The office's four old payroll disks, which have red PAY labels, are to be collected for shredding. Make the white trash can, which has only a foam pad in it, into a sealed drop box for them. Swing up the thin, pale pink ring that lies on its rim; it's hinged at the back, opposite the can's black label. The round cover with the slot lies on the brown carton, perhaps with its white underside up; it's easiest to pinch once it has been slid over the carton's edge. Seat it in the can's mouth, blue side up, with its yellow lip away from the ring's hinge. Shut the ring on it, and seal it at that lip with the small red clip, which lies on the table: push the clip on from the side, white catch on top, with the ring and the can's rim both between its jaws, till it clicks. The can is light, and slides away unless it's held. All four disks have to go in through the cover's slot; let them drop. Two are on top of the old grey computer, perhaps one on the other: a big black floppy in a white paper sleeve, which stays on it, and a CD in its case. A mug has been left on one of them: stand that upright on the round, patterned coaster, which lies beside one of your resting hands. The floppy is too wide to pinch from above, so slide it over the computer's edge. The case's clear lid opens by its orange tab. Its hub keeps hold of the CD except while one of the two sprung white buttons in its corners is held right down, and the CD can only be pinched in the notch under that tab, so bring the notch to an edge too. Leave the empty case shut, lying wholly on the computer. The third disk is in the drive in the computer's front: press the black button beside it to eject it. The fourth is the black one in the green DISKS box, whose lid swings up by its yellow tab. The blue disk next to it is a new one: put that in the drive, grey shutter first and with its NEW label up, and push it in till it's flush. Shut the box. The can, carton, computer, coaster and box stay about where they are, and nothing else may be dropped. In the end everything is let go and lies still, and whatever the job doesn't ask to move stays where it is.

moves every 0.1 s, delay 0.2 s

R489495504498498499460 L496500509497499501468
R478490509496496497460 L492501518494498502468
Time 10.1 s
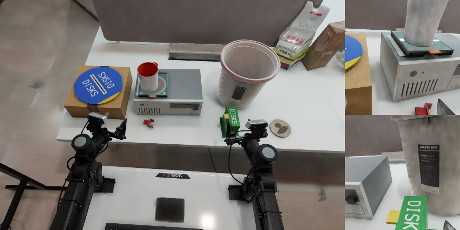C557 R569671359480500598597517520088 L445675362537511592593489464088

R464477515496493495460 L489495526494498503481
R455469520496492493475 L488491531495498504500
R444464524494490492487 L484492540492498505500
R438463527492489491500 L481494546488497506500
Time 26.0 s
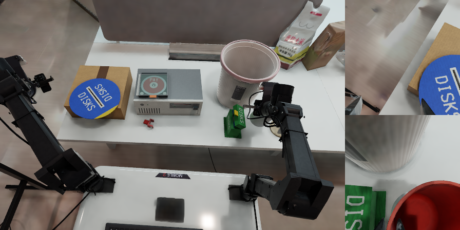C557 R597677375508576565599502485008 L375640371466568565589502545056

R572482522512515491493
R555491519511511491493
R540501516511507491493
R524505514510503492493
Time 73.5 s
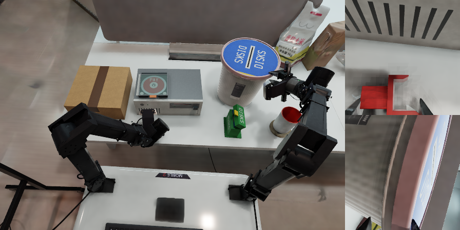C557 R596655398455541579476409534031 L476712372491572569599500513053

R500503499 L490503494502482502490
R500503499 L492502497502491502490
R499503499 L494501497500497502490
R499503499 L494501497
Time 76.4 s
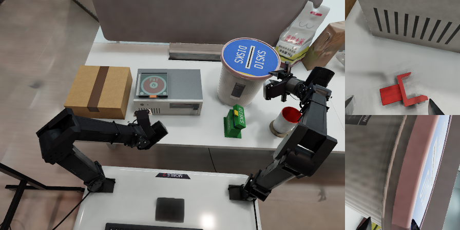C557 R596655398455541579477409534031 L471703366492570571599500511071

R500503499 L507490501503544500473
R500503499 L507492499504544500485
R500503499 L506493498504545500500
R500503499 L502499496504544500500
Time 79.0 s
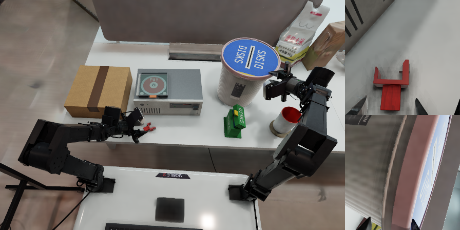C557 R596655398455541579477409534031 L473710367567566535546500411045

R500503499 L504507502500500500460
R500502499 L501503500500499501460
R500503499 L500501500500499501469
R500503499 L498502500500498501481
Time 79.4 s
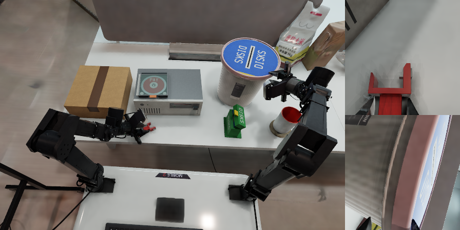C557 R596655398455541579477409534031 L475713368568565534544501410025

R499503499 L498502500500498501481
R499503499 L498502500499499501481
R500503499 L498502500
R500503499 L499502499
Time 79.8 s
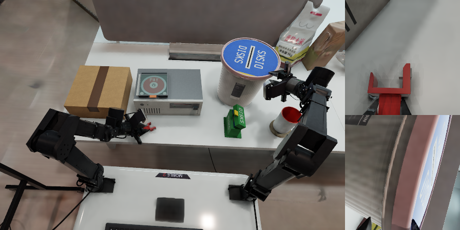C557 R596655398455541579477409534031 L475713368568565535544502410019

R500503499 L499502499
R500503499 L498502499
R500503499 L498501499
R500503499 L499501499
R499503499
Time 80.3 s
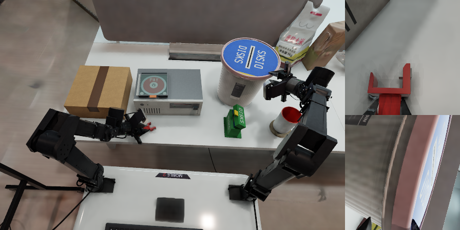C557 R596655398455541579477409534031 L475713368568565535544502410019

R499503499
R500503499
R500503499 L500490500
R500503499 L501478499
R500503499 L517465499499497495490
R500503499 L531460498496493491490
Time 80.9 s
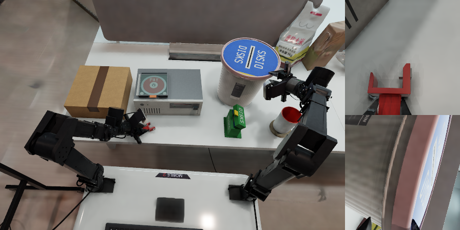C557 R596655398455541579477409534031 L474712368566567535545502411019

R500503499 L547455499493487487490
R500503499 L557451501491483484490
R500503499 L563452505486484477490
R499503499 L564455509481486472490
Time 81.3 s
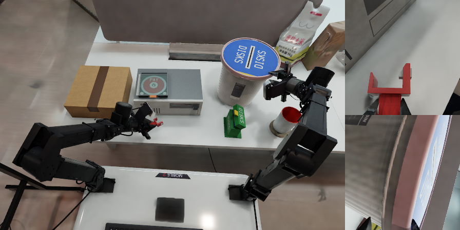C557 R596655398455541579477409534031 L487698367568563538554493416019

R499503499 L566458512479488469490
R500503499 L568457513479490468490
R500503499 L569456514480490468490
R500503499 L569454514480490468490
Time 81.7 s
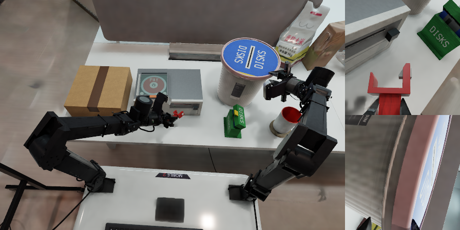C557 R596655398455541579477409534031 L507686369576553537560462430019

R500503499 L569454513480490467490
R500503499 L568454513480490467490
R500503499 L567454513480490467490
R500503499 L566452513480490467490
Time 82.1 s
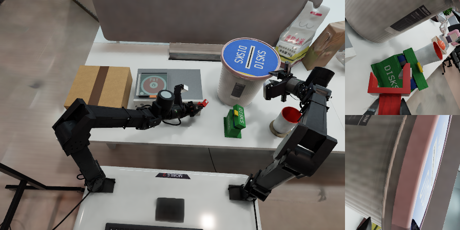C557 R596655398455541579477409534031 L532674374587534536549426454019

R500503499 L560455512481491469490
R500503499 L554458510482493471490
R500503499 L541466510486494477490
R500503499 L531472510490496482490
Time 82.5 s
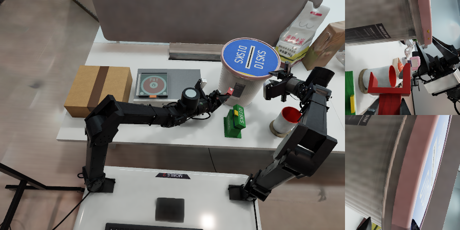C557 R596655398455541579477409534031 L560662378590511543519403486019

R500503499 L519480514495498489490
R500503499 L512486516499500494490
R500503499 L506489510501501496490
R500503499 L502490503501501497490
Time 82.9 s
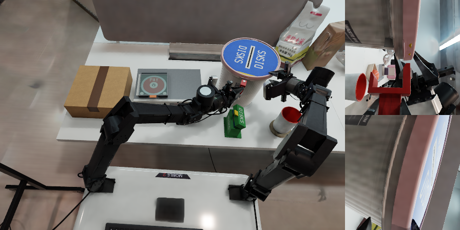C557 R596655398455541579477409534031 L571656383588502547503400499019

R500502499 L502489497502502497490
R499503499 L503488497502502497490
R499503499 L502488497502502496490
R500502499 L502488497502502496490
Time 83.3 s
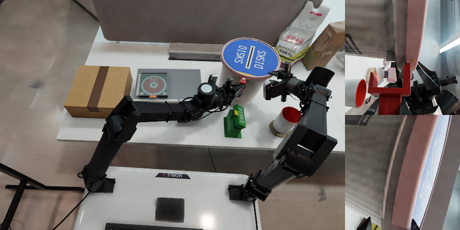C557 R596655398455541579477409534031 L571657386587503549504400500019

R500503499 L502490497502501497490
R500503499 L501493498
R500503499 L501496499
R500503499 L500497500
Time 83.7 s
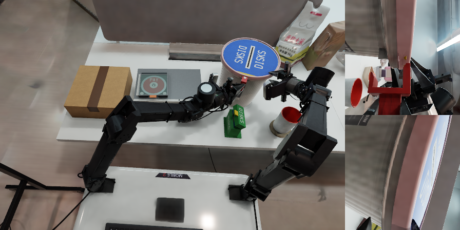C557 R596655398455541579477409534031 L572655385588500548501400499019

R500502499 L500498500
R500503499
R500503499
R500503499 L501499503500498500490
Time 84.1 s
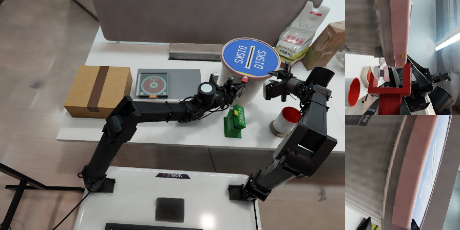C557 R596655398455541579477409534031 L572654385588499548500400498019

R500503499 L502498505500496499490
R500503499 L502500507500497500490
R500503499 L502504508
R500503499 L501504507499498501490
R500503499 L502505507
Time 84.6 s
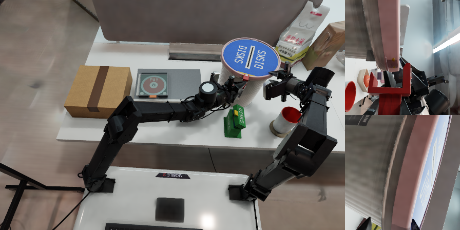C557 R596655397455541579477409534031 L573652386587497550499400497019

R500503499 L502505507
R500503499 L502505507
R500503499 L501505508
R500503499 L502504508
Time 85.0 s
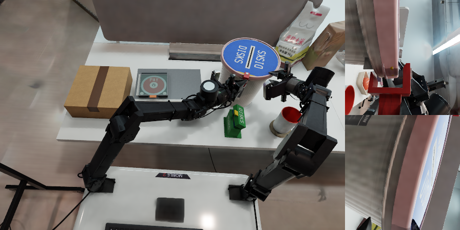C557 R596655397455541579477409534031 L574652389586497551498400497019

R500502499 L501504508
R500503499 L501503509
R500503499 L501503510
R500503499 L500503509
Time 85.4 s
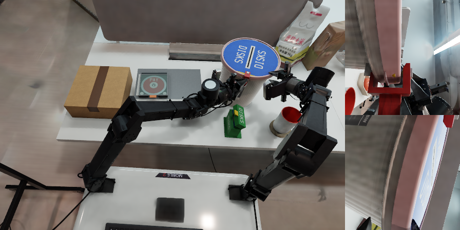C557 R596655397455541579477409534031 L575653390586498550499400498019

R500503499 L499502505
R500503499 L499502503
R500503499 L499503503
R500503499 L499502503
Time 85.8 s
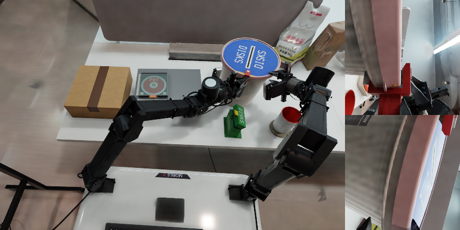C557 R596655397455541579477409534031 L576653392587498550499400497019

R500503499 L499502503
R500503499 L498502503
R500503499 L498503503
R500503499 L499502502
R500503499 L499502502
R500503499 L499502502
R500503499 L499502502
R500503499 L499502502
R500503499 L499502501
R500503499 L499501502
R500503499
R501503499 L499501501
R501502499
R500502499
R500503499
R500503499
R500503499
R500503499
R500502499
R500503499
R500494499499501500527 L500501501500500500517
R499485499499501500527 L500501501500500500517
R499483501501500500516 L500500500500501500513
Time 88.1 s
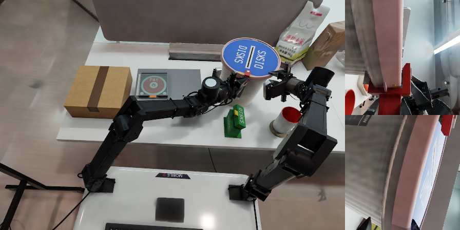C557 R596655397455542579477409535036 L576653392587498550499400498020

R500483503504499499500 L502497497
R506486493504499499500 L492498489
R511485483505499498500 L481498482
R498480475502502502500 L468495483505504503500
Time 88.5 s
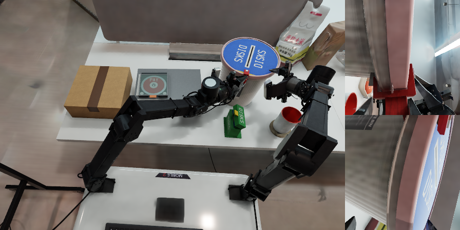C557 R596655396455545577479411540057 L574655393586500552500400499035

R479477472498504505500 L462493486509507506500
R456475470492510511500 L448492493516513514500
R443476468487515515500 L437494497521517520500
R437477469485517517500 L430497499524519525500
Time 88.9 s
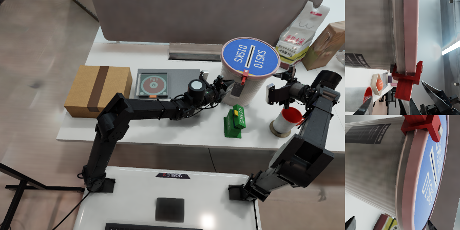C557 R593651386457547577486412546057 L560657391587505550509401494035

R438481472484519518500 L430502497525520527500
R444488480485519518462 L431506494524521528465
R450492487486519518462 L430508494524522529465
R460495496491523522475 L431509494523521528479
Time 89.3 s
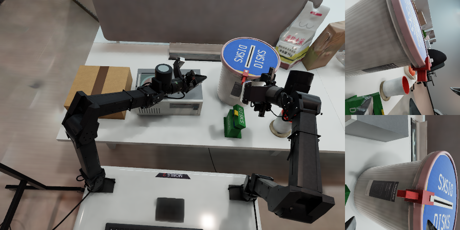C557 R567646374461557572512425565051 L531654395591520538534413464028

R465494500495527526493 L433508494521521526500
R466492505499530530500 L437505494520521524500
R465492509500530532500 L439504494520520523500
R464494511500529533500 L441506494520520523500
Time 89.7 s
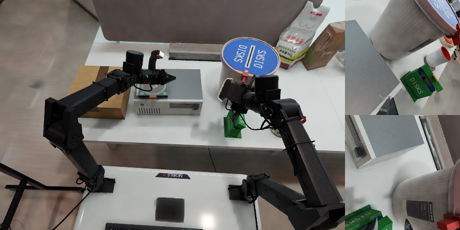C557 R551650371467561572546444569020 L502657399586543529550442436000

R464495513501528534500 L442508496519520523500
R463498515501528535500 L446520504519522515500
R462498515502527536500 L448532512519524507500
R462497515503527537500 L459535516517523500500
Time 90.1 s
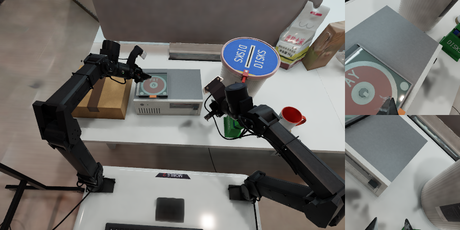C557 R539656373474556578581469549020 L478659401575560527548477416000

R462497515503526538500 L471530516517522495500
R461497514503525538500 L486519511514518493500
R461498514503524539500 L493512507510514493500
R460498513504524540500 L502500502506509494500
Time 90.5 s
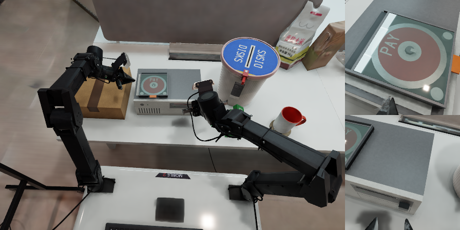C557 R526662377481550584598503520020 L460674409577560521529496404000

R460497514505524541500 L507494497502505494500
R460495513505523541500 L508491496501503495500
R460496513505522542500 L508492496500503495500
R460497512506521542500 L508492496500502495500
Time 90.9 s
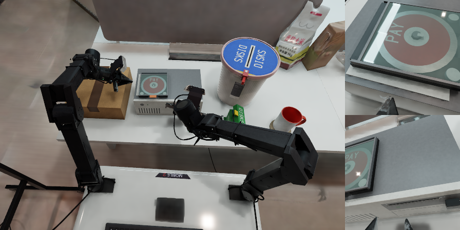C557 R513670380488544589591540492020 L457678411579558519522502402000

R460498512506520542500 L508492496500502494500
R460497512506520542500 L506494497500502496500
R461498512507519543500 L504496498
R462499510507518541500 L502498499
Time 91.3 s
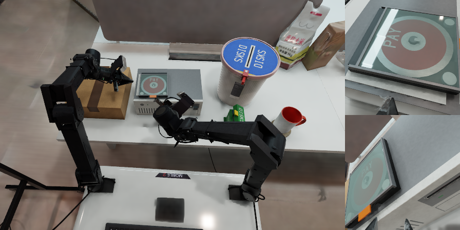C557 R500677383495537593562574474020 L458676410581556518520502402000

R464498510507517540500 L501498500
R471494508507513533500
R479492507506510527500
R489488506505506518500
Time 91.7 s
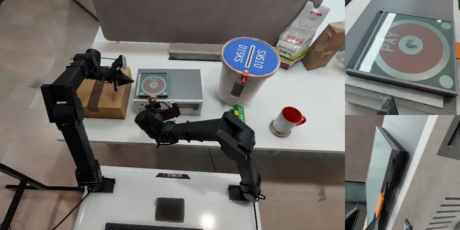C557 R486684386501531595522593470020 L459676410582555517520501402000

R494486504504503511500
R497484503504502507500
R497485503503502506500
R497486503503501506500
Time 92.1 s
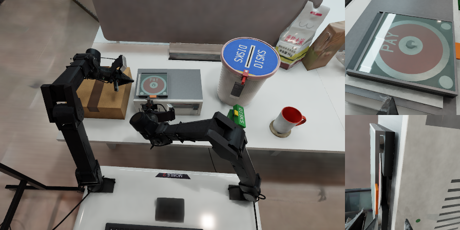C557 R483686386502528596507596471020 L459676410582555517519501402000

R497487502503501506500
R498489502503501504500
R499492501502501503500
R499494500
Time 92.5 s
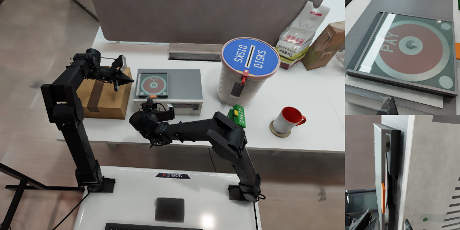C557 R483684387502527596503596473020 L459675410582555517519501402000

R499497500
R499498500
R500498500
hold
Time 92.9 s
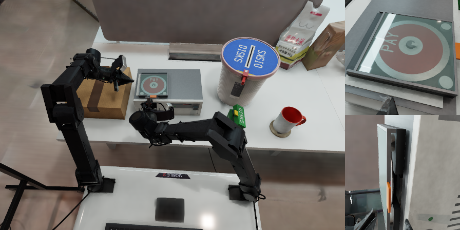C557 R482683387502526597502597474020 L459675410582555517519501402000

hold
hold
hold
hold
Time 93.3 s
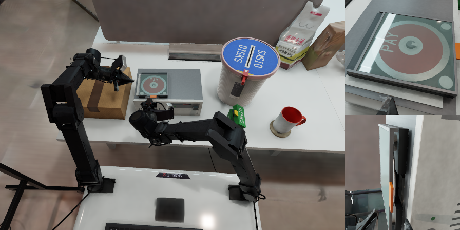C557 R482682387502525597501597475020 L459675410582555517519501402000

L504506501
L508511502
L511515503
L511515503
L507514503
L503513503
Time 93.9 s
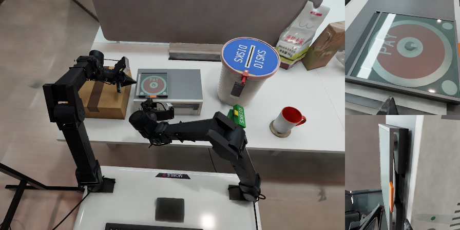C557 R482682387502525597501597475020 L462678410583554517518503402000

L501512503
L501512502
L500510501
L499507501
